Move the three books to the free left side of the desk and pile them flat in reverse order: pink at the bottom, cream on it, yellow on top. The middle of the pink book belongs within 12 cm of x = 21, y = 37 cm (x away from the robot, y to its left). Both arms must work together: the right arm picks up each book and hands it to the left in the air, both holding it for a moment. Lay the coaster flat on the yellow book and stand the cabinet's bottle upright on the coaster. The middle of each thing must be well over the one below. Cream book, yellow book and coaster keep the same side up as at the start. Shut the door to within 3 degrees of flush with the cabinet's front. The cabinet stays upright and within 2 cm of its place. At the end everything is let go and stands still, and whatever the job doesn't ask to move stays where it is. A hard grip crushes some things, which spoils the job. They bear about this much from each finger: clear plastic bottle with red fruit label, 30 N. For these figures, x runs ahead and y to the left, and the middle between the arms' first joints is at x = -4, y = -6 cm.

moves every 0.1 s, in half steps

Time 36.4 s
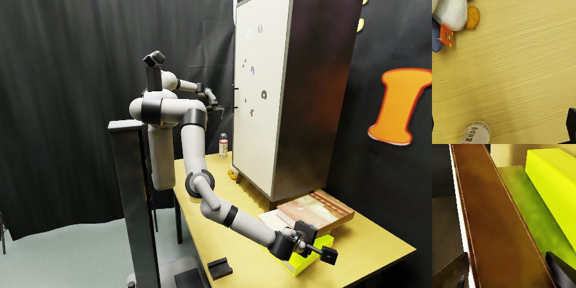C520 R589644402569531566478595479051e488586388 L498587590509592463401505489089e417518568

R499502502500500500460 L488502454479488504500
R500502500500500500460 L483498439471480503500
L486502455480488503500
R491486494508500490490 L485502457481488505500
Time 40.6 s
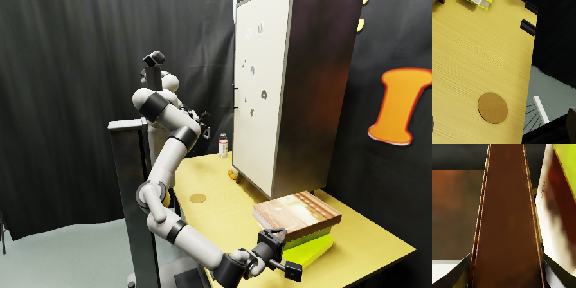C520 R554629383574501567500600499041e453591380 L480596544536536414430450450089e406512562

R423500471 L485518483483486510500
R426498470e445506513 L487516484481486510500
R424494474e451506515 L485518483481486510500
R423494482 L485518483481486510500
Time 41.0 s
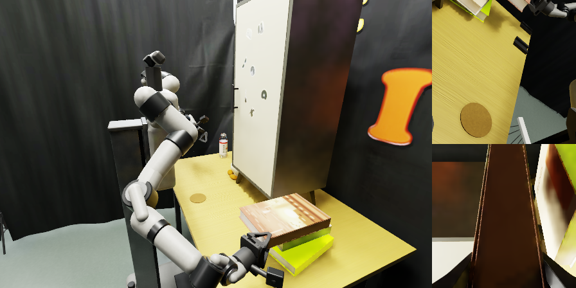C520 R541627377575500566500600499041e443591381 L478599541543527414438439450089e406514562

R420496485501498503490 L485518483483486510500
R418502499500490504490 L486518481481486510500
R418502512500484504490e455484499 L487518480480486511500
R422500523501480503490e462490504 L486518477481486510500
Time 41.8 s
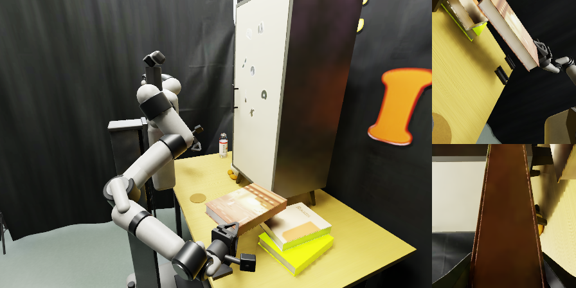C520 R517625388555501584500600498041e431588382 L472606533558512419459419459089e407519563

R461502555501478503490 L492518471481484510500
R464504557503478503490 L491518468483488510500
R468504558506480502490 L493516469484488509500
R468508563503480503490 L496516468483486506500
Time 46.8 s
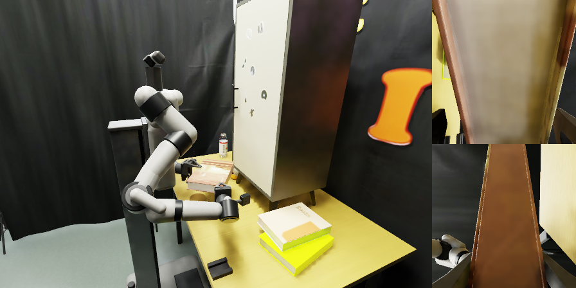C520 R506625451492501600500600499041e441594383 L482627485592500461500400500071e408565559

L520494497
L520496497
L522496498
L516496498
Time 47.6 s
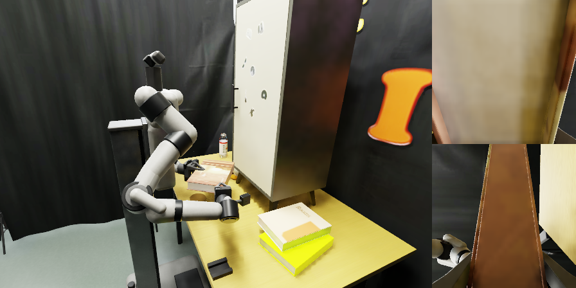C520 R506625451493501600500600499041e441594383 L486626484592500461500400500041e409567559

L504498501501500498460
L504500501500500500460
L504498501
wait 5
R497500501500500500526
R497500501500500500526
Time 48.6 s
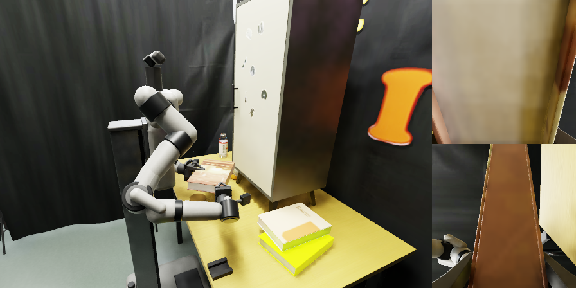C520 R506624451493499600500600501052e441594383 L486626484592500461500400500041e409567559

R497502501498500499523
R496512499494500500505
R497514497493500501500
R500512496494500500500
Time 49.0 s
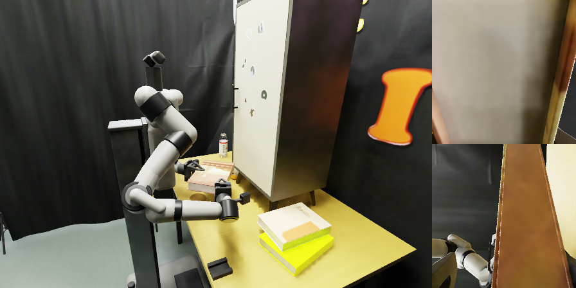C520 R506624451493498600500600502067e441593383 L486627485592501461501400499041e409567559

R500512496
R503510467
R506508438 L501496498
R517506436496508505493 L485496526
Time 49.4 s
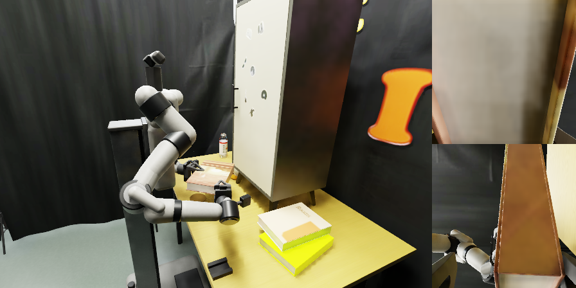C520 R506624445493498600499600502066e441591380 L485627484592501460501400500041e409565559

R526510450492514510493 L469498555
R527510459495516513500e503496497 L458498567502498501490
R520514471493510508500e507490488 L478490539
R519518480490512509500 L484478530497502492490
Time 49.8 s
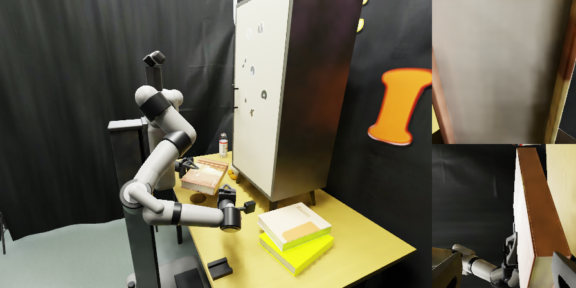C520 R510623439501499600493600502060e442590380 L477630496592506462505400497041e407556562

R527518481491518511500 L478474539495502491490
R534516479492522514500e497528533 L468480558
R524512484494514509500e502504505 L482486540
R522518487493514508500 L483486536498500495490
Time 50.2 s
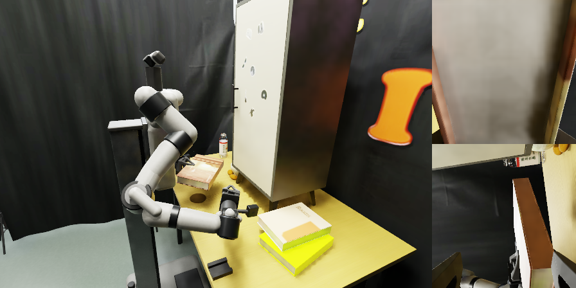C520 R515623437512501599486599501060e441593384 L471629505592506462505400497041e406549564

R529524488489520511500 L478484543495500496490
R533526487489524511500e490488487 L469488561
R522522489491514507500e495480474 L480494544
R512530492486512507500 L486492540499500497490
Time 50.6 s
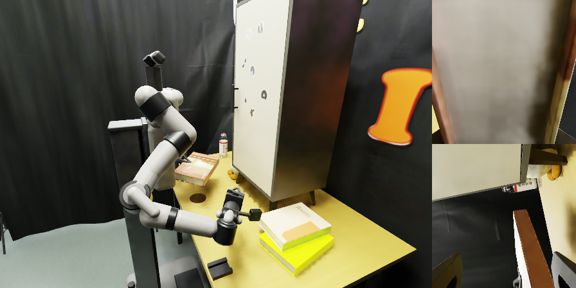C520 R521625436524505597482598500060e440593383 L465630514592508462507400497041e406542565

R520530497486518507500 L488492547
R526532495485522509500 L479496567499498497490
R514528493489514506500 L486498550
R512528496490514504500e484518530 L492496542
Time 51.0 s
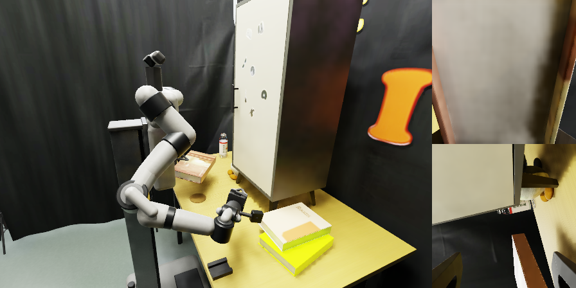C520 R525627436534511593478598497060e438593384 L460631525592511463510401496041e406538565

R520534497487520506500e478526543 L493498549495500496490
R530534501485526505500 L491506570501498498490
R520520497490516503500 L496502548
R515526495490514503500 L499500545499498497490
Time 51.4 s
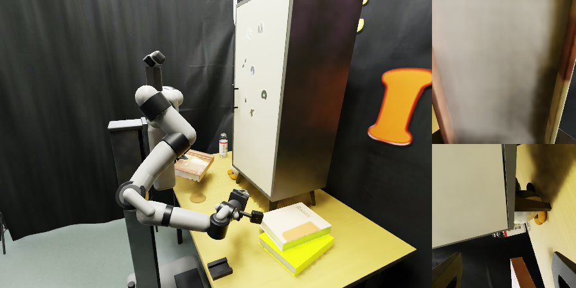C520 R530630437545515588477597495060e434597390 L457634535592513464512401495041e406538566

R521536496486520503500e484520541 L500506554496498499490
R523542496483524504500e480526555 L499514573498496499490
R516528498490516503500 L503504546
R516528491491516501500 L504504538496496499490
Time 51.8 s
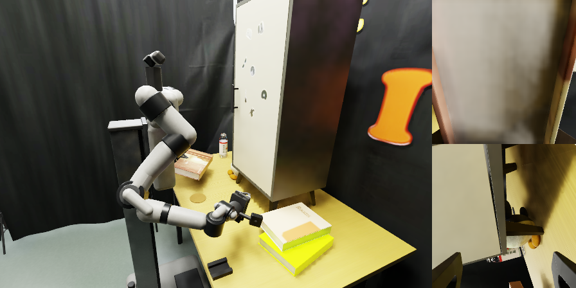C520 R533634438555521581476597492060e431600398 L456637546592516465515401495041e407539566

R520536487489522500500 L505510547496498500490
R522538489489526500500 L503518572500496500490
R510530491493516501500e490514541 L507506552
R506532485493516501500e491514544 L505506545499496497490
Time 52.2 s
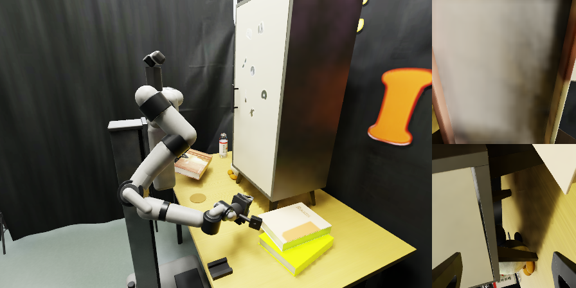C520 R537638437565523572477597491060e429602404 L455642557592519466518402494041e408542566

R511538478492520499500 L507510548494496498490
R518542473493526495500 L507516569498496499490
R508534480496516500500 L506504550
R500540478496516500500 L505506547501496498490e490518503
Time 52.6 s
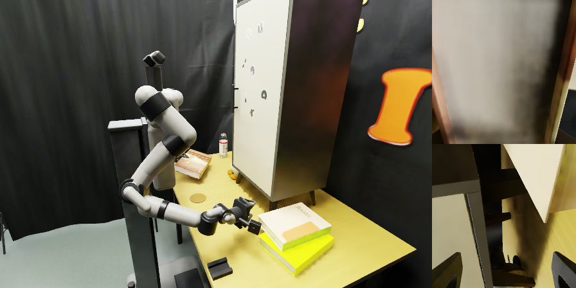C520 R540642435574521564480598492060e428604410 L454646566592522468521402494041e408545567

R505544467495520496500e494508543 L505514552498496499490e489530500
R502552462496524494500e495510550 L495524565499496504490
R498538473498516499500 L485518542
R505540467498520495500 L500516522
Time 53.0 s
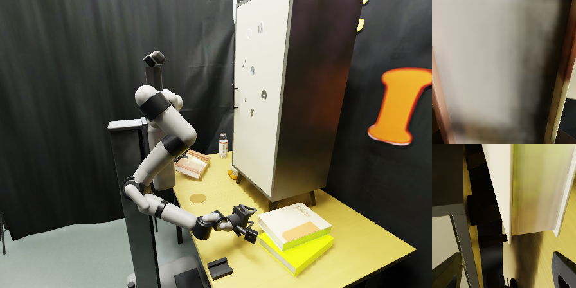C520 R542647429583516553485599494060e427605417 L453651576592526469525403494041e407553566

R509554452496530490500 L514518514498500495490
R501552466497522497500e506506535 L516524515499498493490
R494528489499506504500e506506528 L510526508498498495490
R497510497 L509522504499498508522
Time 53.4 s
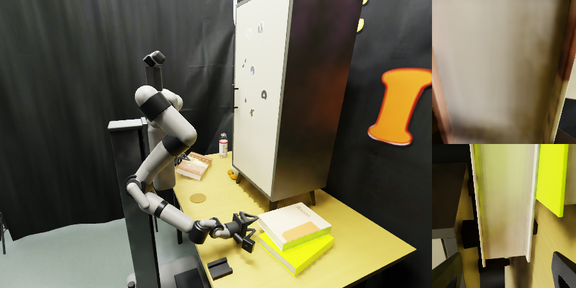C520 R542653425589512543488599496060e427606422 L455656578592523468522403494040e407560564

R500510496 L512518498502498522522
R496514499 L513506499506498535540
R494514498 L515482506506498535526
R496510499e506504522 L487484523508498529514
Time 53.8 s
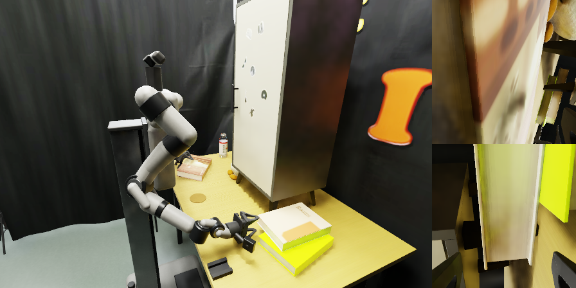C520 R543653424589513543488599495060e428606422 L458658576585543469543410492084e408552567

R497508497e508504527 L455494531506498522500
L433500531502496516500
L428500529502496512500
L446470521503498503504
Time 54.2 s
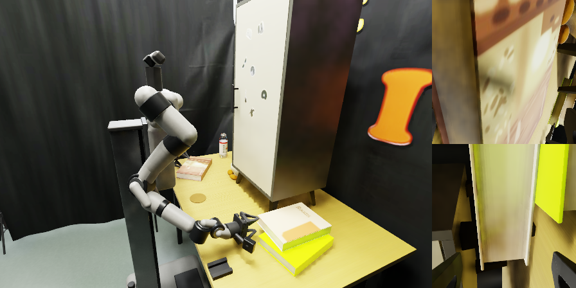C520 R543653424589513543488599495060e429607425 L448656581581551471550414490086e408546567

L467446513503500497500
Re508504527 L480444511506500496500
Re511504530 L489454511504500495500
R503498503 L489464506
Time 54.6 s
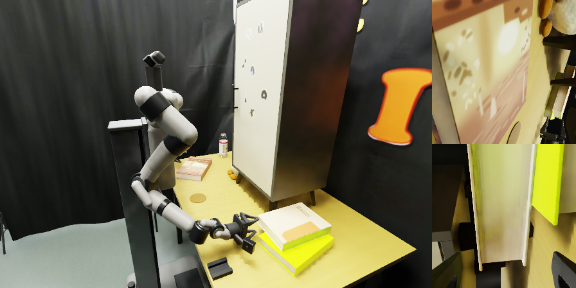C520 R543654424589514543488599494060e430607428 L445647582583548471547413487089e408538568

L491472505503498499500
L493476506
L492480503
L493482506500498500500
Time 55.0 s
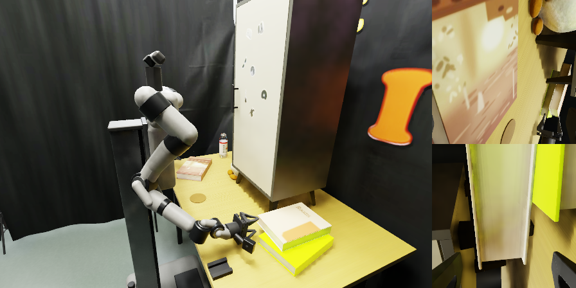C520 R543654424589514543487599494060e430607428 L444642582583548471545412486089e409533568

L494484504
L492486503503498499500
L492486503
L492490503
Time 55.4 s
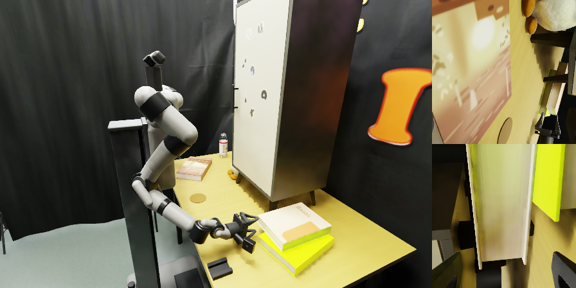C520 R543654424589514543488599494060e430607429 L444639582584547471544412484089e409531567

L494494504
L495500502
L493502501
L493502501
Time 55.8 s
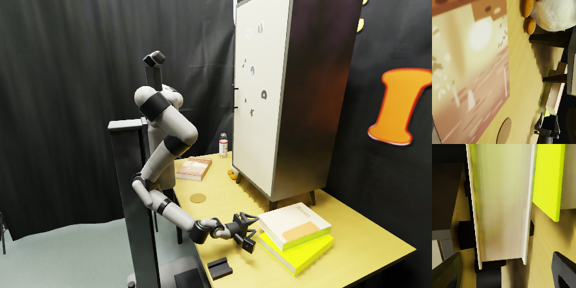C520 R543654424589514543488599494060e430607429 L444638583584547472544412484089e409530567

L493502501
L495502502
L497500501
L497500501
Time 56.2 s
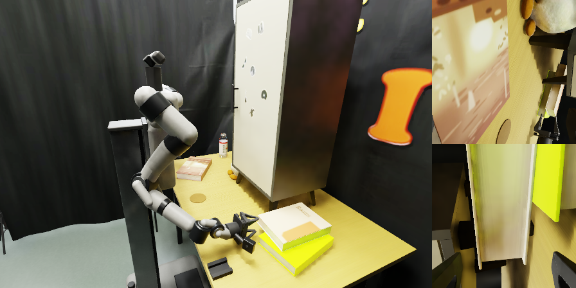C520 R543654424589514543488599494060e431607429 L444638583584547472544412485089e409530567

hold
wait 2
R519500506
R538502513
R532500511e523506492 Le500502500
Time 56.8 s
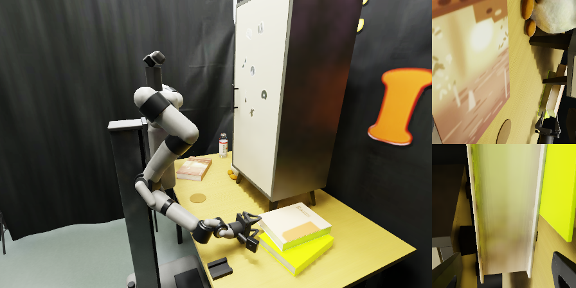C520 R547653426589512543489599495060e433608429 L444638583584547473544412485089e409530567

R529500514
R514506503e507502488 Le500502500
R523506507
R535502514
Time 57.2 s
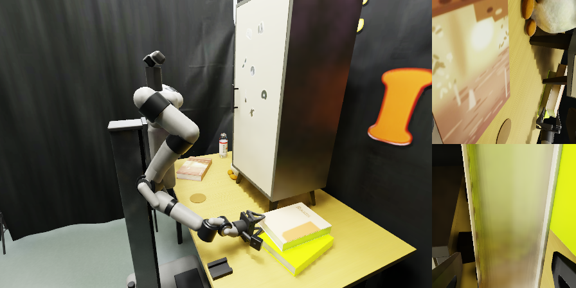C520 R551654428589513543488599495060e436609428 L443638583584547473544412485089e409530567

R528502511e519504495 Le500502500
R529500509
R514506503497500501460
R508506501497500501460
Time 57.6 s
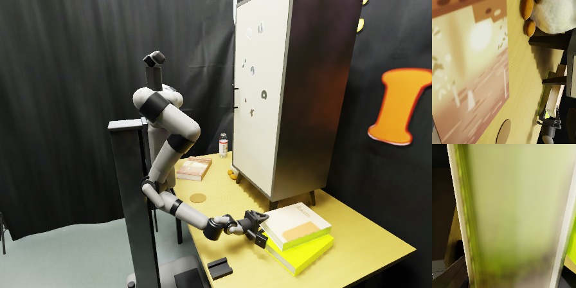C520 R555654430589513544488599495044e439609428 L444638583584547473544412485089e409530567

R503502499497500501460
R503500499497500501460
R503500499500500500460
R503502499499500502460
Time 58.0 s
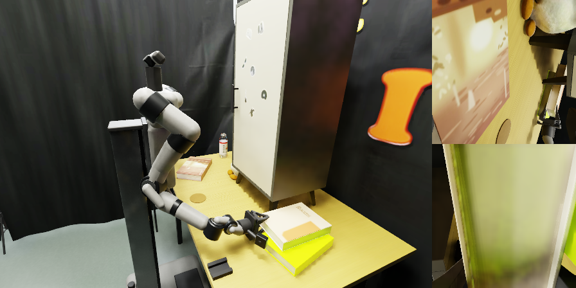C520 R555654430589513544488599495043e439609428 L444638583584547473544412485089e409530567

hold
hold
R499486497502500494490
R495470496504500489490
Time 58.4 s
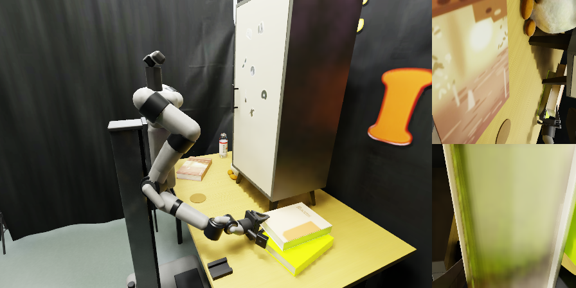C520 R555653430589512544489599495042e439609427 L444638583584547473544412485089e409530567

R491460494505500487490
R489452496509500484460
R490446494511502483460
R494436498513500479461e491498516
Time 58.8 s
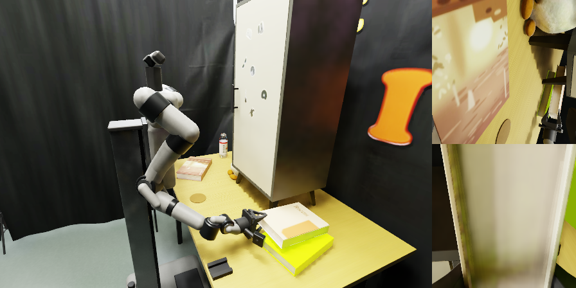C520 R552649428590508544493600497040e436609427 L444638583584547473544412485089e409530567

R504444501509498482490
R513450505507500483490
R515454506506500485490
R516456504506500485490
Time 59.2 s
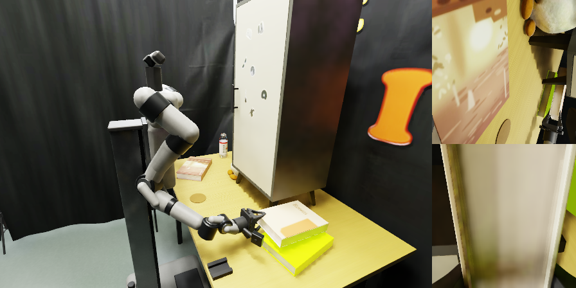C520 R551648428590506544494600498040e435608428 L444638583584547473544412485089e409530567

R516456504506500485490
R515458506506500485490
R513466505506500490490
R508478501505500493490
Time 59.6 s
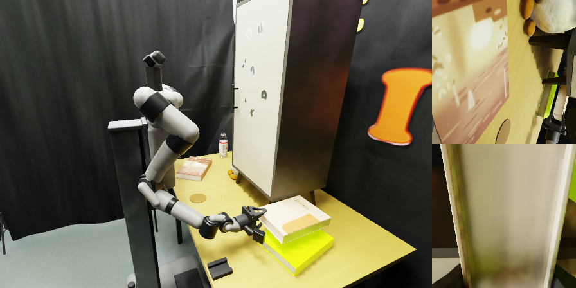C520 R553644429590500544500600500040e435608429 L444638583584547473544412485089e409530567

R504490501
R500494500
hold
hold
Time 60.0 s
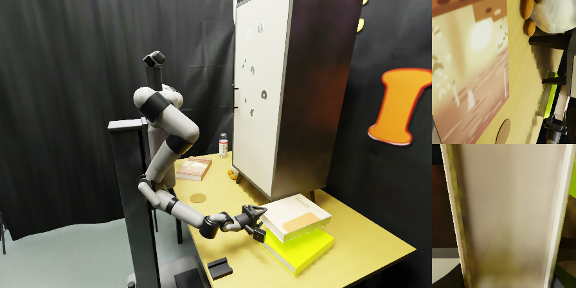C520 R553643429590499544501600501040e436608429 L444638583584547473544412485089e409530567

hold
hold
R499498471 L506498470498502495500
R499496444 L513496441497502490500
R499498426 L517494425496504490500
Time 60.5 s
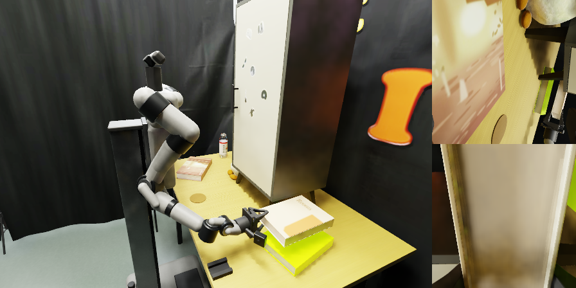C520 R552642421590498543501600501040e437608426 L445639575585543471541410487089e409529567

R500500452497500503490 L512492455497502492500
R499498461 L513488462499502491500
R496498451499494502490 L515488448500502489500
R495498427 L518490428496504490500
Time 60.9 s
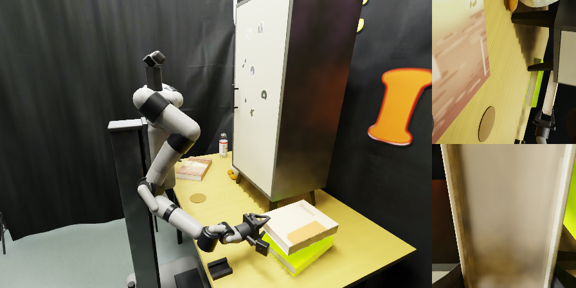C520 R551641411589499545500600501040e439608419 L447637564587538469536407488089e408528566

R495498442e516498476 L512492453499504493500
R487500458499490502490e515496467 L513492458499502491500
R477502456502482501490 L516492444497502490500
R469504438497482503490 L519492426494504489500
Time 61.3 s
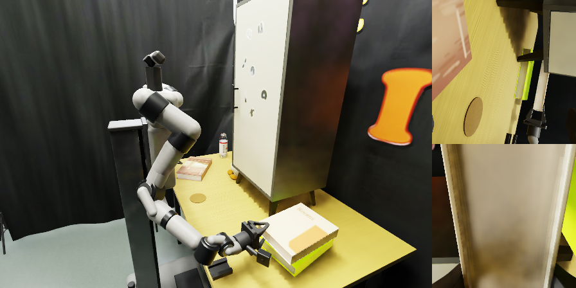C520 R548641402586499552500600502040e441607411 L450635553589531466529405489089e408529566

R479502440495492502490 L514496450497502492500
R471506458497488503490 L510496452499502493500
R461508469499480502490 L511496440499502491500
R452514459497476503490 L516494422496502490500
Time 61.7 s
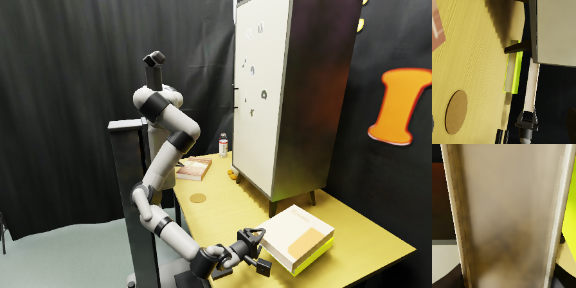C520 R542641395579498561501600502040e441602399 L453634541590525465523403490089e407531566

R466514461494486504490 L511498446496502494500
R466512471496484505490e506478459 L515500452496502494500
R461508478499480502490e507474455 L521502444499502491500
R458510470497478501490 L524502425496500490500
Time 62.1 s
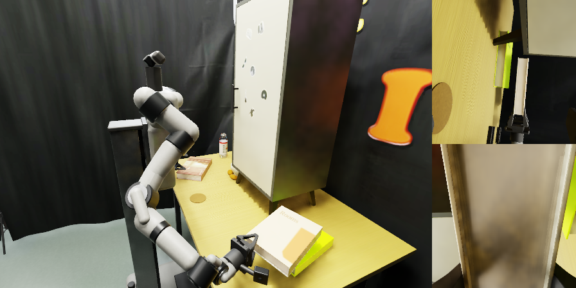C520 R535642391570498572500600503040e442597389 L457634530591518463516402492089e406536566

R470510473495486502490 L513502445496500494500
R470510477493488501490 L517506453498500495500
R464508483496484500490 L528510447499500493500
R455510484496478500490 L535510430495498491500
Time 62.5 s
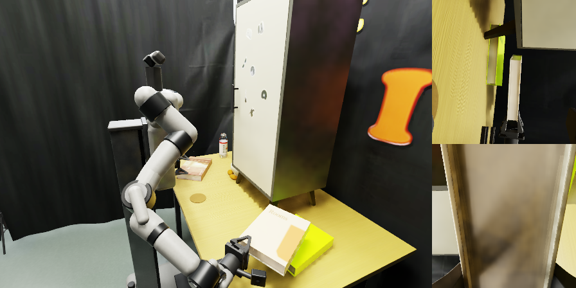C520 R528642390560498580500600503040e443592382 L462635519592513463512401493089e405543565

R468512483493486501490e505486483 L525504450496498494500
R471510493493486501490e499492491 L524510456497498497500
R466504504498484499490 L532516453500498496500
R459504511500478500490 L542518439497496492500
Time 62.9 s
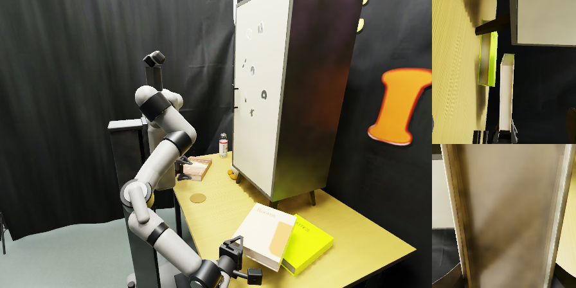C520 R521643392549498587500600502040e443589378 L468637508593509464508400496089e404553563

R470510501496486500490 L530512458498498495500
R468510509493486501490 L529516464500498496500e484552481
R462506524496482499490 L535524460500496496500e481562473
R456506534496476499490 L539524440495494496500
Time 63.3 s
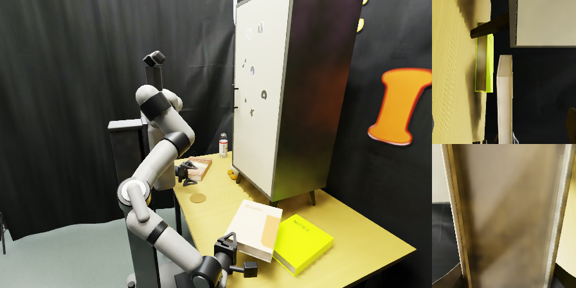C520 R515644397537499593499600502040e442586376 L476640500594504465504400497089e402564559

R469508518496486500490 L524514451495496496500
R470510522496486500490 L529516464500496496500
R466508536496484500490 L539522462502496494500
R458510552496480500490 L549522448499494493500
